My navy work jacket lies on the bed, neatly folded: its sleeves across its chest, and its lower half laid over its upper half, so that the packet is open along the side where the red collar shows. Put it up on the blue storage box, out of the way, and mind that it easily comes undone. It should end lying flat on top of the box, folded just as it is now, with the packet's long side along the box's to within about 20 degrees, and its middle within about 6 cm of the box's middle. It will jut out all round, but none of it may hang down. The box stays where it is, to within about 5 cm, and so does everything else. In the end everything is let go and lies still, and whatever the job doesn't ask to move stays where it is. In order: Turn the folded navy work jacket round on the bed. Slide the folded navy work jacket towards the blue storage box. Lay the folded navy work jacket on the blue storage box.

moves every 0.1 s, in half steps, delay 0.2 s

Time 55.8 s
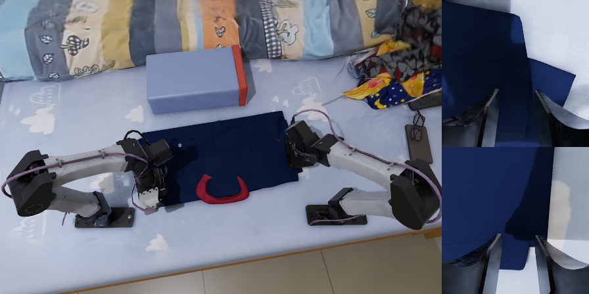C564 R561736350492590542599503513035 L436736325512595473406502467037

R519460516508506490500 L479466509503496510500
R519438523508506490500 L478444517503486510500
R520418532511506489500 L474426522501476509500
R520420536513506490506 L466430525498462510506
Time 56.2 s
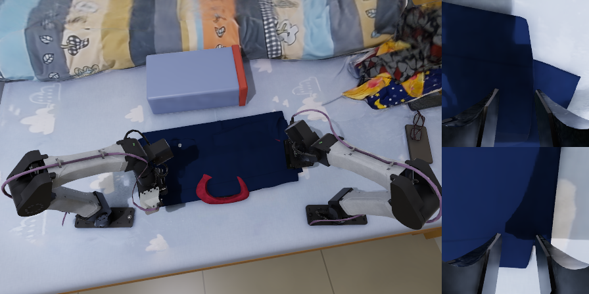C564 R560735350491591541599504514036 L438734326514595472406504467037

R527432535511506489506 L456442523495450513506
R534448529510506487507 L453456520494446515507
R531452530508506486500 L456462519492442514500
R530458532510504487500 L461466521495442513500
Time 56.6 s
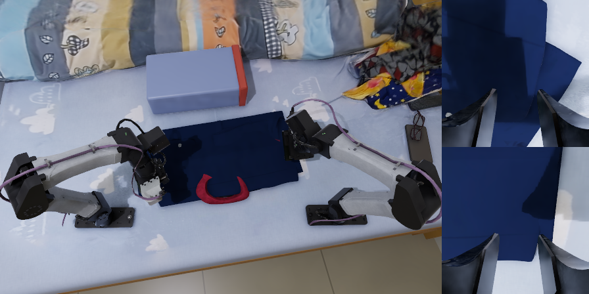C564 R558726354489590543599506514042 L439725330521594474413506452043

R529460535510504487500 L464466524495440511500
R529466535508504486505 L463468526496440509505
R528468537508504486505 L465468529495438507505
R527468541508506486506 L464470531496438505507
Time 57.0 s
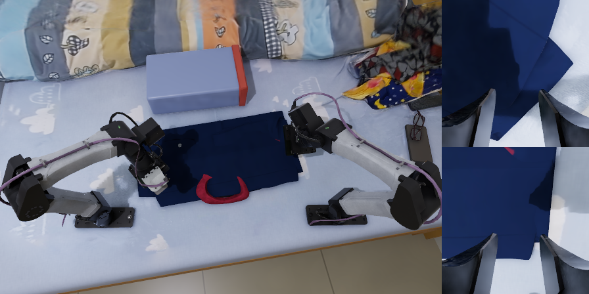C564 R558721357488589544599506514046 L437722333527593477429503430046

R528468542510506487500 L468472532498438506500
R526470543510506487505 L469474533498440504505
R528472544510504487500 L474474537499440502500
R525472545510504487500 L476476542502438501500
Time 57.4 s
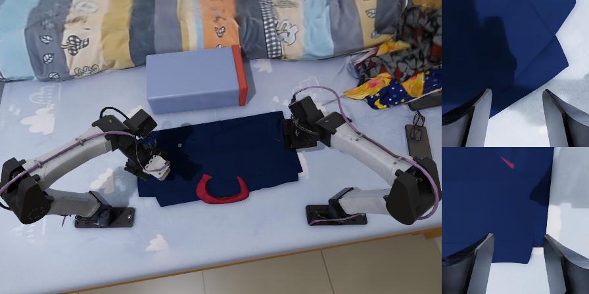C564 R558719361488589545599506515053 L434719336534592482452500412054

R526472547512504487500 L481476546504438500500
R524474547512504487500 L482476549507438499500
R524474548513506488500 L482476551507438499500
R522476552513506488500 L480476555509436499500
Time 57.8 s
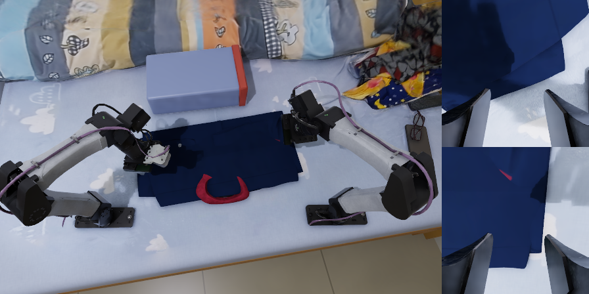C564 R558717365488588545599505515055 L433718339538592488478497403056

R521476556515506489500 L480478555509436499500
R519476560517506490500 L479480558511436500500
R518476561516506492500 L476480559513436501500
R518474563518506492500 L473484560514434502500
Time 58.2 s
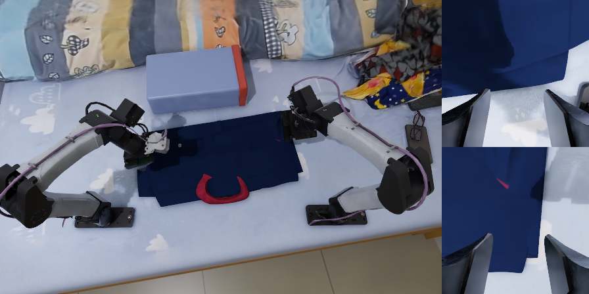C564 R558717369489589545599504516055 L432716343543590497505495400056

R517474565518506492500 L469486561514434503500
R517474565518504492500 L466488562514432503500
R517474565518504492500 L463492559513432505500
R519474566519506490500 L463496559512430507500
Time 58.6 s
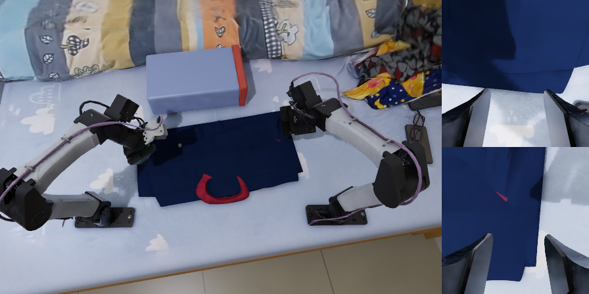C564 R558718373489588546599504516055 L432714349545589510532495405056

R517474565519506490500 L461498558512430507500
R517474565519506490500 L460500557512430507500
R519474564518506492500 L457500558513428505500
R521474565518506492500 L459498559513428505500
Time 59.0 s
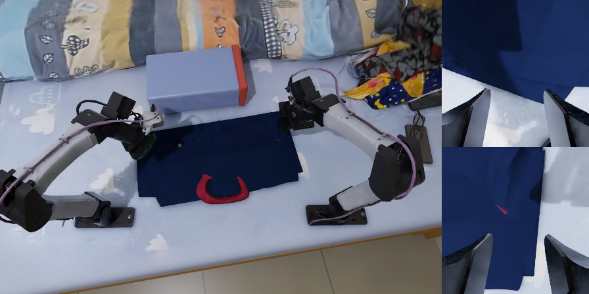C564 R557718379488587548598504517055 L431713354542588523556495418056

R519474564518506492500 L458496561515428506500
R519476566516506492500 L458496561516428509500
R518476563516506492500 L456498560516426509500
R519476564516508492500 L454502559515426510500
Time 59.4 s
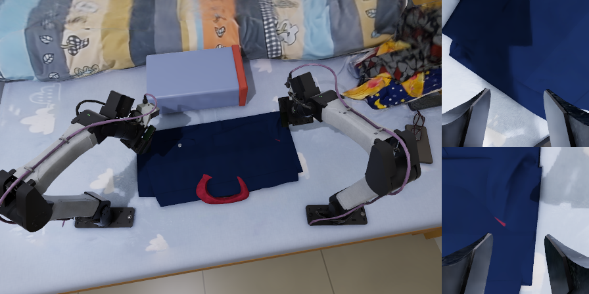C564 R557717383487586549598504518055 L430713359535587535577494436056

R520476562519508490500 L457504558515426510500
R520474562519508490500 L457506558514428512500
R522474563519506490500 L457506558514428512500
R523474555516508492500 L461502549514444512500
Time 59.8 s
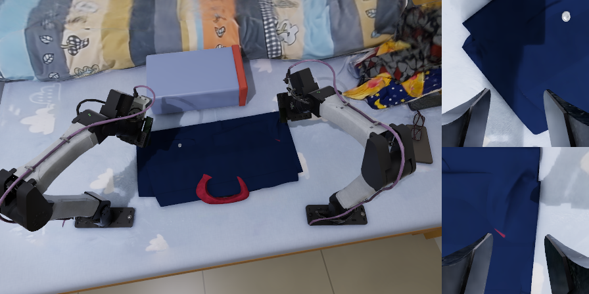C564 R556718388486585550598505519055 L428713364524586545592495461056

R524474553516508492500 L466496547515448510500
R523476550515508491500 L466492547517452511500
R522476552515508491500 L468492547516452513500
R522476552515508491500 L469490550518452514500
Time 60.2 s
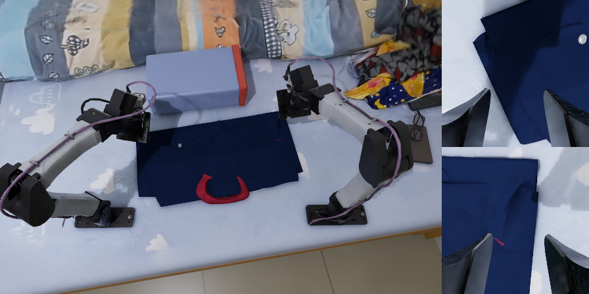C564 R556717392486584552598505519055 L426716368511586549599496486056

R522476552516508492500 L470484553519450512500
R522476552516508492500 L469480554521450513500
R524476547515508491500 L469478550521460513500
R524476542515508491500 L470478542519470512500
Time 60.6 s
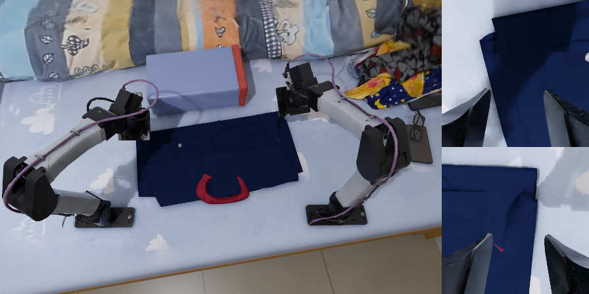C564 R556717394486584552598505519055 L425717370502586550600497501056

R524476538515508491500 L473478534517478511500
R524476536515508491500 L476478533516482513500
R525478534513510490500 L476478533514486512500
R525478534513510490500 L476478533514488512500
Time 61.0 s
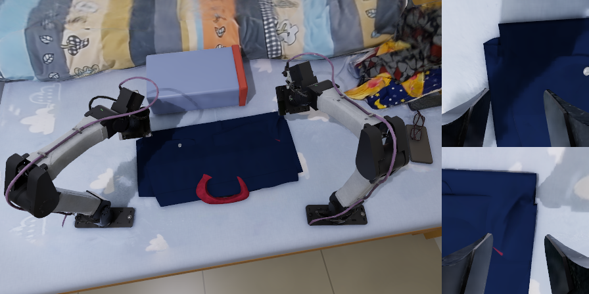C564 R556717396485583553598505520055 L424717372497586552599497511056

R523480529513508490500 L476482527513488512500
R520488521508508490500 L477488519511490511500
R515496510506506491500 L480494513507492509500
R510498506502504494500 L485496509506496507500
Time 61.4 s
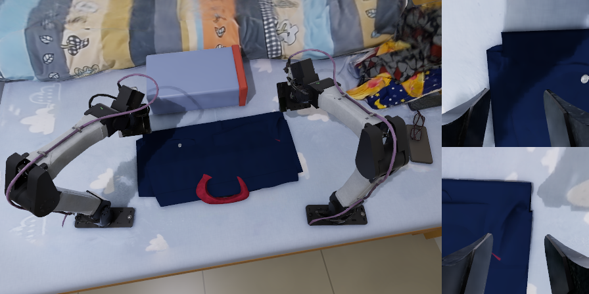C564 R557715399487581556598503519055 L424715374494583555599499513056

R506500502 L493498506
L497498503
hold
hold
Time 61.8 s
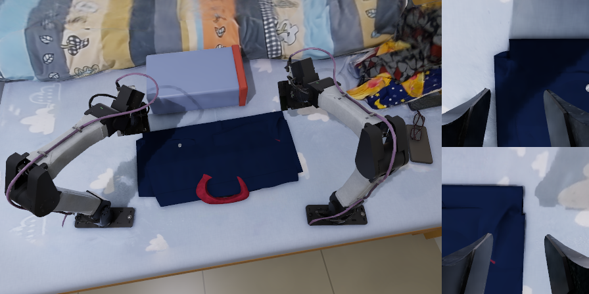C564 R559714400491581558599500516055 L422715376489581557599502516056

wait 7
R502528494486500498500 L500532494486500498500
R506556491474498496500 L501562492474498496500
R506558490474498496500 L502564490474498496500
R506568479472498495500 L503576488474498494500
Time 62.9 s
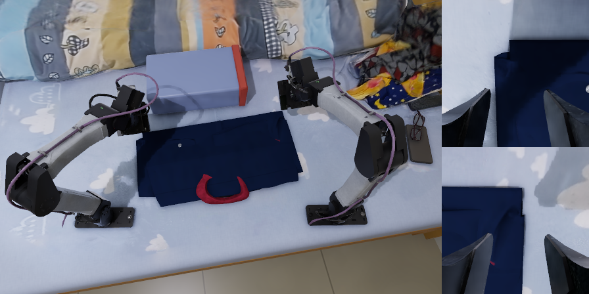C564 R559716401491581557599499516055 L422716376489582556599502516056

R503566477475496498500 L503578486478498491500
R500568483481496499500 L501588487480498492500
R500570483485498500500 L500592485483498495500
R499564487491498501500 L503580488489500495500
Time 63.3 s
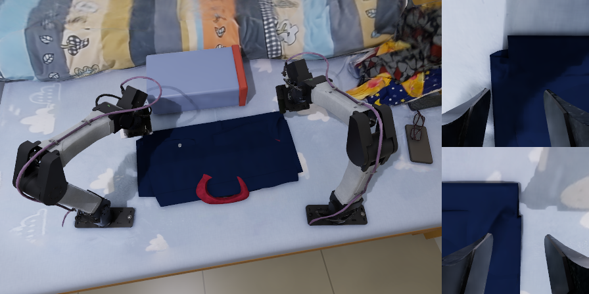C564 R560728401495589546599498516055 L421727376490588546599502517056

R499562487495498502500 L503568493493500495500
R500560485495498502500 L502556494495500496500
R500554485 L500548494
R499538487 L499536491
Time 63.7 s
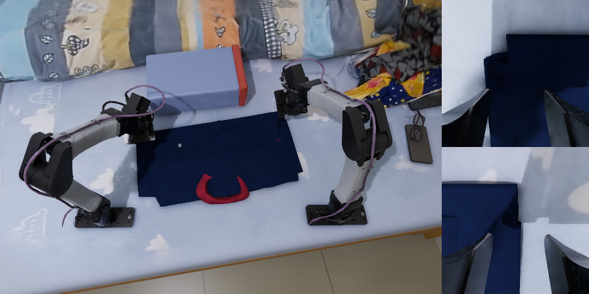C564 R560734401495590544599498516055 L422736375491590543599502517056

R499528487 L498528488494500498500
R499522487 L496522488492500499500
R500522483 L496522483491500501500
R501524481493498501460 L494522483491500501460
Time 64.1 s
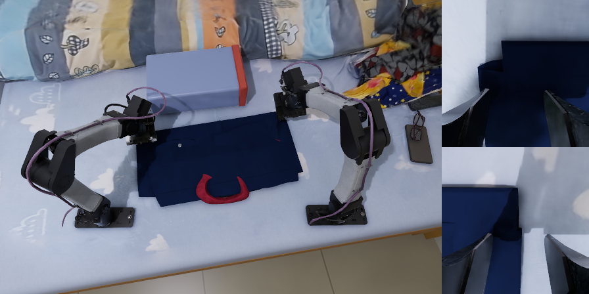C564 R560737401495589544599498516055 L422738376492589545599501517056

R500520483494498500460 L494522483491500501460
R503514488496498500461 L494520483491500501460
R505512487494500498483 L498518484492500499483
R507512488495500496492 L502516484492500499491
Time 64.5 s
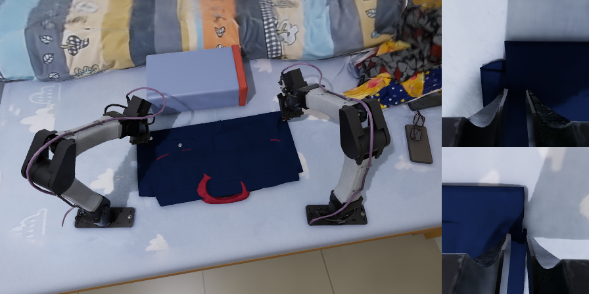C564 R559738401492589544599500517013 L421739376491589545599502517014

R507510488495500496492 L502516486492500499491
R507510488495500496492 L503514486492500499491
R507494488501500498492 L503500486498500499491
R507480488507500499492 L503484486504500500491
R507462488513500499492 L502466486510500502491
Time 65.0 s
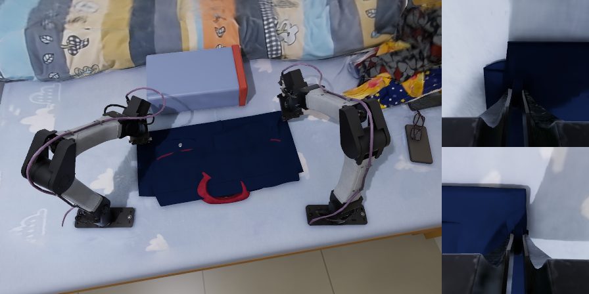C564 R559738401492589544599501517009 L421739376491589544599502517010

R506442491517500500492 L499448487518498503491
R504422495523500501492 L500428489524498505491
R501402503532500502492 L494412498529496508491
R500382511539500505492 L491400501536494508491
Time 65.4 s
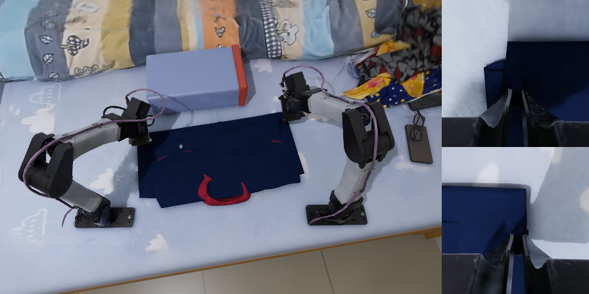C564 R560737398491588547599501517009 L422737375492588547599500515010

R495370517545500507492 L486394503539492509492
R492394520539500505492 L484414507533492509492
R490420524531500504492 L481436510525490508492
R489438528524500503492 L480458511516490509492
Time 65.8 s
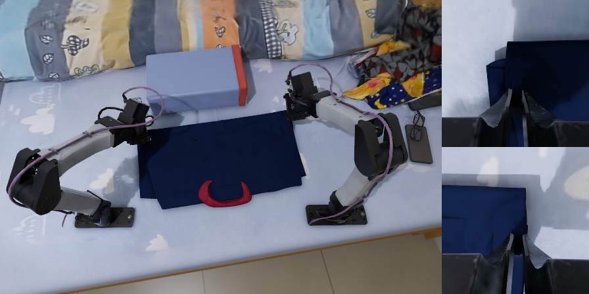C564 R562726396491582556599500516009 L424726373493581559599499513010

R489444528523500503492 L482462512514490508492
R489444528523500503492 L482462512516490509492
R489444528523500503492 L482462512516490509492
R491446527520500504492 L484462513515490506492
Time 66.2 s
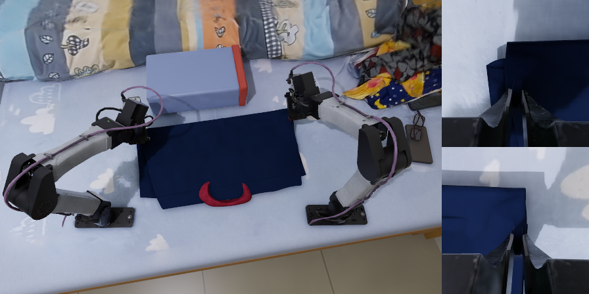C564 R561726396491581557599500516009 L424725373493580559599500513010

R494452526518500503492 L486466514514492503492
R497464523514500502492 L490474513510492502492
R499476519510500502492 L493482512506494500492
R500482515506500500492 L494490510504496502492
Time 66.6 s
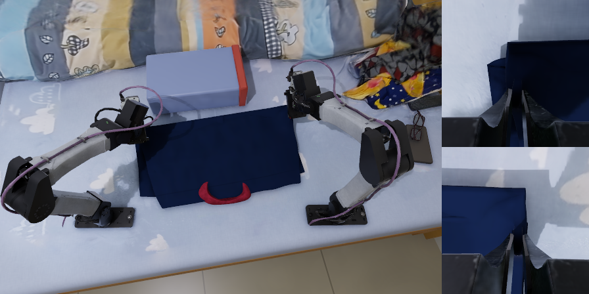C564 R560722397489578562599500517009 L423722373490578562599501514010

R500486511 L495496507
R500490506 L496498505
R501496503
hold
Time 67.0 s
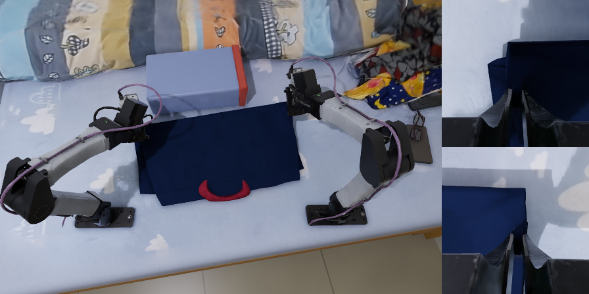C564 R560719399489575565598500517009 L422720374488576564599502516010

hold
R507468494514502502492 L505468504514500502492
R513436490528504505492 L510436506529502503492
R517406490541504506492 L512400513543502507492
R519400490545506505492 L512380518549504507492
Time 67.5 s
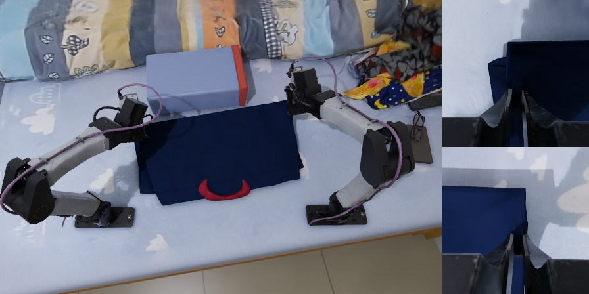C564 R560716399488573567599500517009 L422719374488574566599502516010

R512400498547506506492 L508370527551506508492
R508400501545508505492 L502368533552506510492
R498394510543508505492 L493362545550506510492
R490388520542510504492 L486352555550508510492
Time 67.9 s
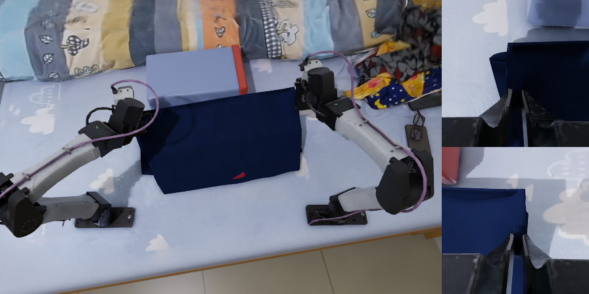C564 R562696397487554583599500515009 L424702376488557581599500514010

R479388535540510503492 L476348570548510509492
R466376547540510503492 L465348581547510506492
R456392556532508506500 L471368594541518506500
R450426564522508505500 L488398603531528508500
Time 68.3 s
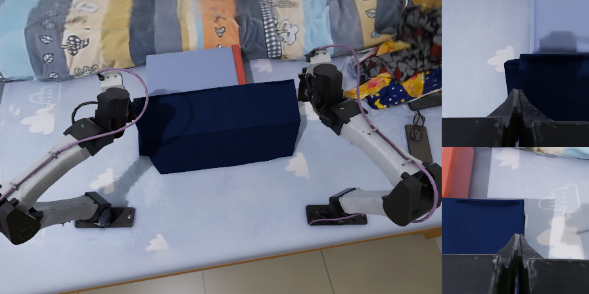C564 R561678400491534594599498510000 L418682384484538591599501517000

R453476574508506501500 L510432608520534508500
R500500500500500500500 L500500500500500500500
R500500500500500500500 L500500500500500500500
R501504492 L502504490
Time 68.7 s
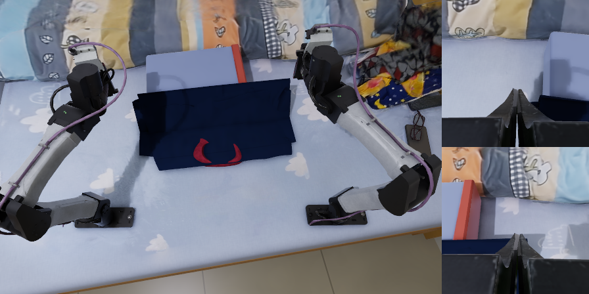C564 R556659408496517598600499505000 L406666397477524594597500524000

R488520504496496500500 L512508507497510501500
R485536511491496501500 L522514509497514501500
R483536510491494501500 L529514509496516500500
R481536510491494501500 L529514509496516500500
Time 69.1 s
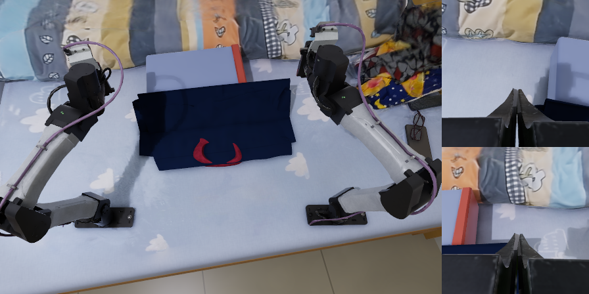C564 R558655406497513599600499503000 L403664395472522593596499529000

R481536510491494501500 L529514509496516500500
R481536510491494501500 L529514509496516500500
R484532508491494501500 L527514509497514501500
R487524506493496501500 L521512506497512501500
R491516501 L516508504499508502500
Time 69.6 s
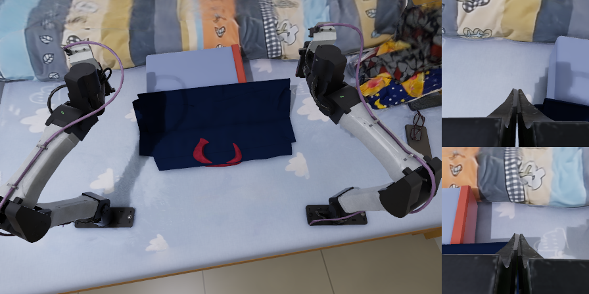C564 R558657407498515599600498503000 L404665396473523594596499528000

R494510498 L509506504
R498508499 L505504504
R499508497 L503504503
R501508498 L502504501
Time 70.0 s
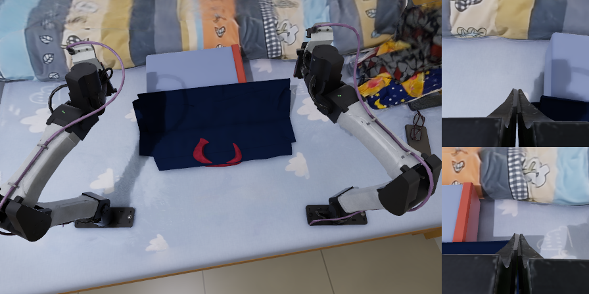C564 R557658407496516599600500504000 L406666396477524594597499524000

R501508498
R501508498
R501506498
R501508498
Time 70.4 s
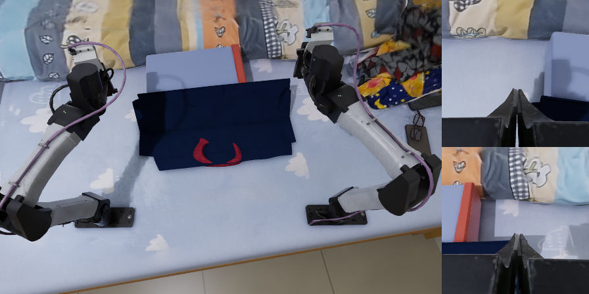C564 R556658407496516599600500504000 L406666396477524594597500524000

R501508498
R501506498
R501506498
hold
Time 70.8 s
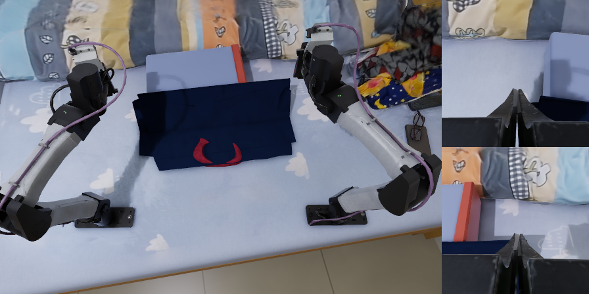C564 R556659407496517599600500504000 L406666396477524594597500523000

hold
hold
hold
hold
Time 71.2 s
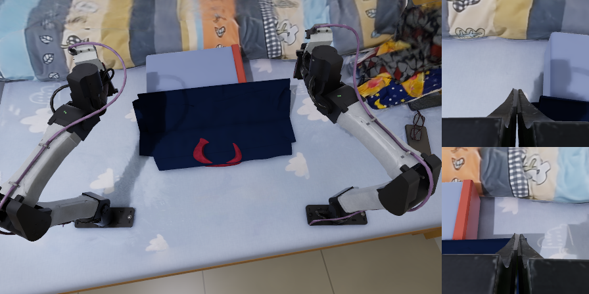C564 R557659407496517598600499504000 L406666396477524594597500523000

R504528500498498499514 L510524496498502499514
R508558497494496500512 L523550490496506500512
R510556497496496500509 L523552490496506500510
R512540498502496505511 L524546488499504497511
R514526503507498509511 L524536488504504495511
R514512503511498511507 L522528489507502494507
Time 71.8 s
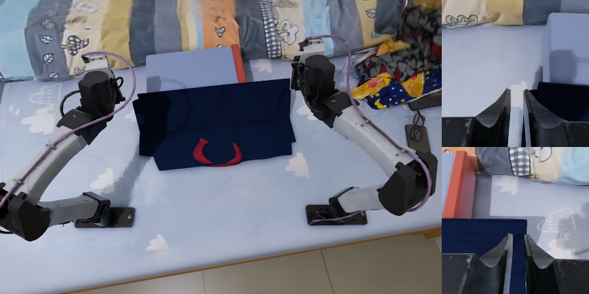C564 R557675405494528596600495508016 L411677395481529594598504518017

R512512503511498511513 L522534489505500493513
R511514505513498512513 L523536492507500494512
R510506506513498512507 L518528492507500494507
R512512507511498511512 L518532492505500493512
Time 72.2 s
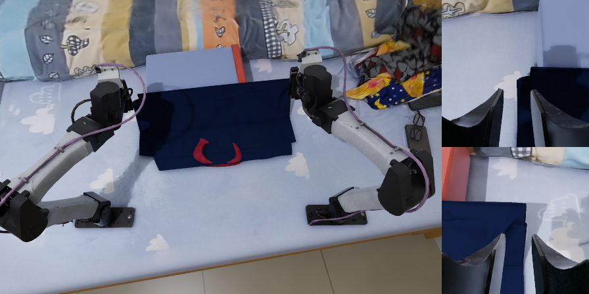C564 R559686404493533594600495509032 L415686393485531594599505514032

R509506510513498512512 L519528495506498491512
R509512510511498509507 L521532496505498493508
R506496511511500509500 L513520499505496493500
R505492515513500510512 L508518501502496494512
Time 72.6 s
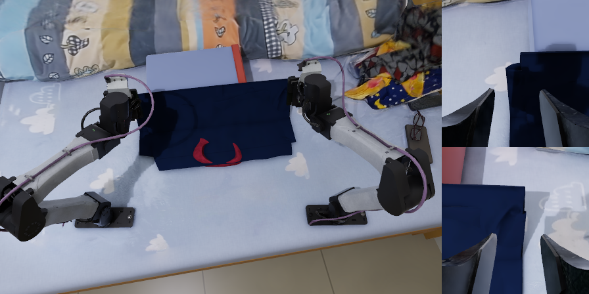C564 R561697403492536593599496510047 L420695390490532594599504509047

R505492515511500509512 L507518503502496494512
R506502513510500506507 L508522501502496496507
R506500513509500506500 L506524500
R503498514509500506500 L504518500
